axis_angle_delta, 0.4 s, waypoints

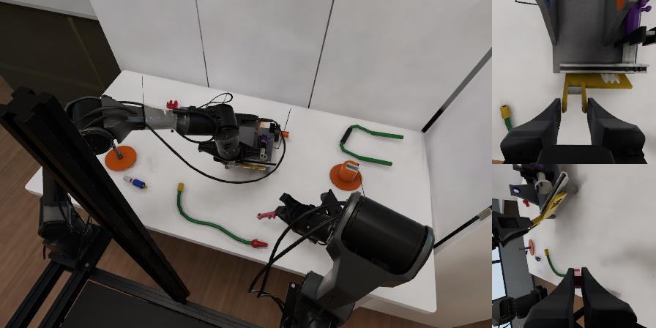R 195 -185 98, 39 69 -61, -16 -60 -79, 9. L 306 -15 108, 24 2 -97, 13 -99 2, 32. Camera -159 -195 799, 55 16 -82, 29 -96 0

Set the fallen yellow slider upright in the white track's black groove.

right position: 0.0 0.0 0.0; rotation: -0.81 -0.03 -0.58 0.1; gripper: 0.0
left position: 1.8 0.6 0.2; rotation: 0.30 -0.94 0.15 3.6; gripper: 3.0
